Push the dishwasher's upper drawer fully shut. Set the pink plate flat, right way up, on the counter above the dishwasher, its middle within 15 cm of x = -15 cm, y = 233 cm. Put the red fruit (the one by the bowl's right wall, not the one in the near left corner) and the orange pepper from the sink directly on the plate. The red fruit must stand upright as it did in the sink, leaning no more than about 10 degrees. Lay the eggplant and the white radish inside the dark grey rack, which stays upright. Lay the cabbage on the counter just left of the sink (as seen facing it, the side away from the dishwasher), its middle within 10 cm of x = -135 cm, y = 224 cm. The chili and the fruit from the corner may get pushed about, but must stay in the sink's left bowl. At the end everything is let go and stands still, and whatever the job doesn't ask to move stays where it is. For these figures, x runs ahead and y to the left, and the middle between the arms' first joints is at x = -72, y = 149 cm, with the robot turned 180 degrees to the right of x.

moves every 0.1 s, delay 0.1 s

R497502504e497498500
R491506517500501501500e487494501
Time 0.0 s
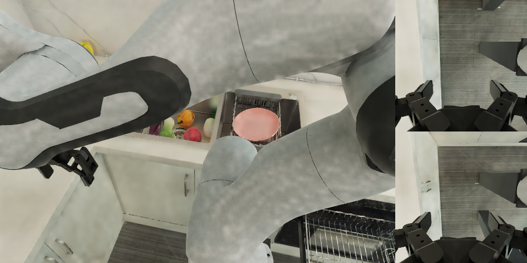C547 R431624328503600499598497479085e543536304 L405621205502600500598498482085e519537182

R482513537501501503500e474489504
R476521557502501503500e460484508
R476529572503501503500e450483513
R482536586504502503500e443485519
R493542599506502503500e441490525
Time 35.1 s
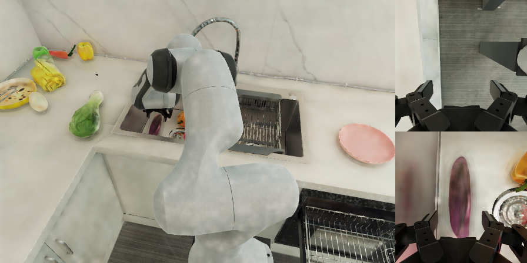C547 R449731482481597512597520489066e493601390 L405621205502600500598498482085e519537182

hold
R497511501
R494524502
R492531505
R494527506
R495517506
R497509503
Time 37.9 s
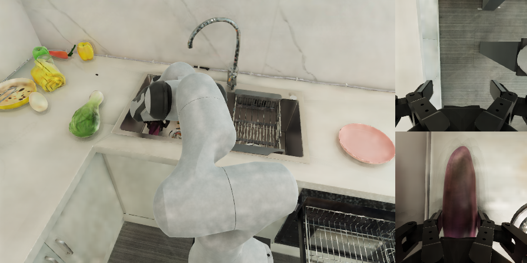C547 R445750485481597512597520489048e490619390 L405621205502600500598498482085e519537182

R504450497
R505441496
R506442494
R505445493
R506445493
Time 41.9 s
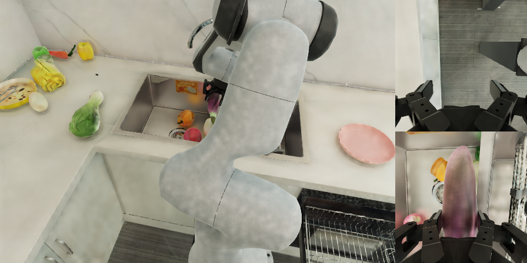C547 R515690467475596514595527486048e531557369 L405621205502600500598498482085e519537182

R531500493500500501490
R532501494500500502490
R533500494
R532501495
R530503495500500502490
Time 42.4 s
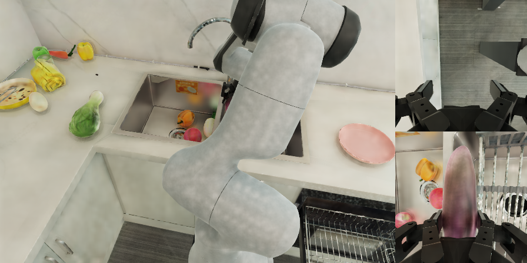C547 R533690463474595514595528485048e538557366 L405621205502600500598498482085e519537182

R530505496
R530512497
R527518498501500501490
R519526500
R515531501
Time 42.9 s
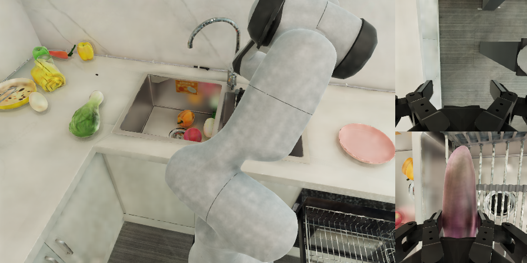C547 R549697460471595515594531485048e546561365 L405621205502600500598498482085e519537182

R506520502
R502517503
R500516503
R501523503
R502517503
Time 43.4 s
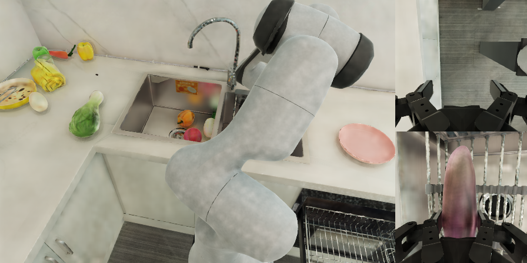C547 R550708460471595515594531485048e550568368 L405621205502600500598498482085e519537182

R502510503
R501508502
R500512501
R501512502
R502509502
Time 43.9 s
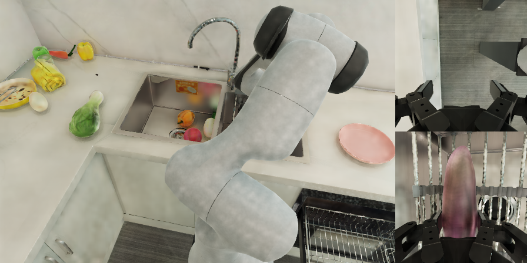C547 R550713460471595515594531485048e551572371 L405621205502600500598498482085e519537182

R501507502
R501509502
R501509502
R502506501
R502502501
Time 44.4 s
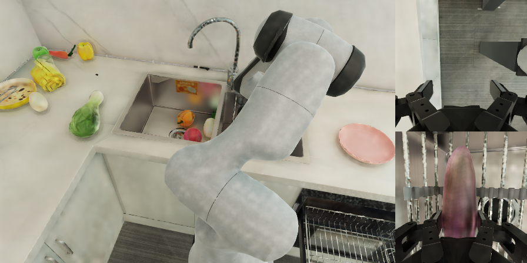C547 R550716461471595515594531485048e551575372 L405621205502600500598498482085e519537182

hold
hold
hold
hold
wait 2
R500501500500501500514
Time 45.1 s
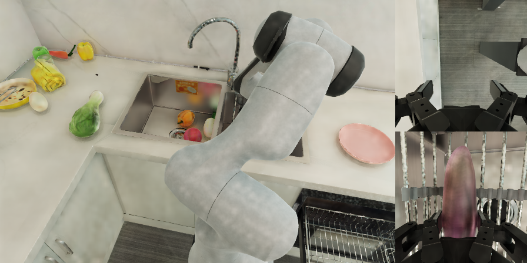C547 R550716461472595515594531485048e551575372 L405621205502600500598498482085e519537182

R500500500500501501512
R500500500500500501512
R500499500500500500506
R503485495
R507471491
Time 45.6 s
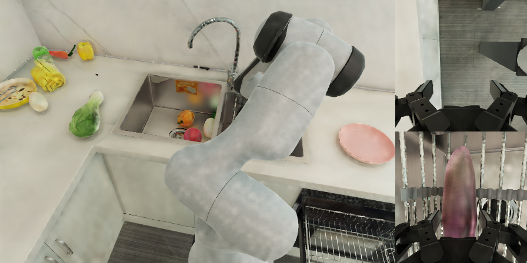C547 R551716461472595515594531485060e551574371 L405621205502600500598498482085e519537182

R508453486499500499500
R505447484499500498500
R487460491499500493500
R473476496499501489500
R465494503498501487500
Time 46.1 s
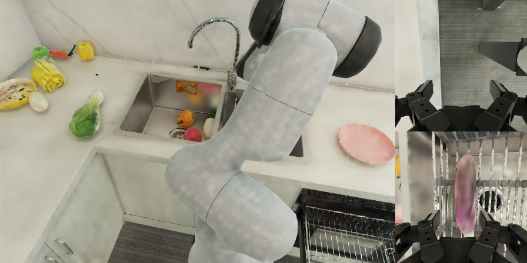C547 R548694456481597514596521484059e541557364 L405621205502600500598498482085e519537182

R468500505498501487500
R474501506498501487500
R473500506499501487500
R470499506499501488500
R471499506499501488500
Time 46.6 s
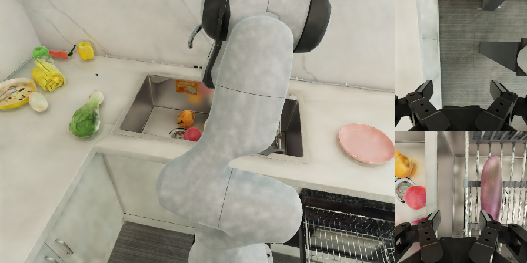C547 R532694460500599511599501483059e523555369 L405621205502600500598498482085e519537182

R473499507498501487500
R472499507498501487500
R470500508499501487500
R472500507499501488500
R472500508499501487500
